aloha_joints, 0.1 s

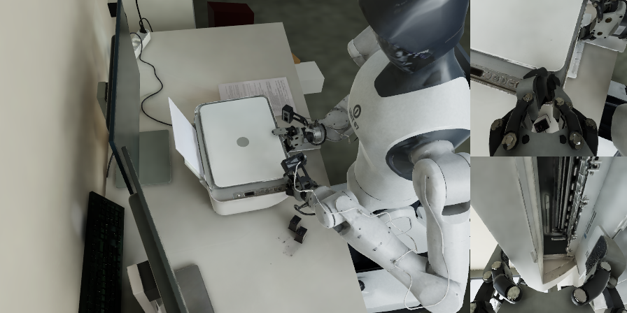R joints -131 -67 74 -117 4 -22 -21, 294 -195 94, 99 9 -9, -9 -1 -100, 120. L joints 86 -53 -58 -132 57 -21 -47, 282 2 159, 30 -78 -55, -93 -36 0, 0. Camera 552 672 1290, -8 -57 -82, -99 14 0
[1.502, -0.925, -1.005, -2.299, 0.991, -0.370, -0.816, 0.00, -2.281, -1.162, 1.298, -2.038, 0.062, -0.383, -0.361, 1.00]

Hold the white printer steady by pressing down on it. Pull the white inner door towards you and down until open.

[1.494, -0.925, -1.006, -2.303, 0.976, -0.365, -0.844, 0.00, -2.299, -1.160, 1.300, -2.056, 0.059, -0.382, -0.362, 1.00]
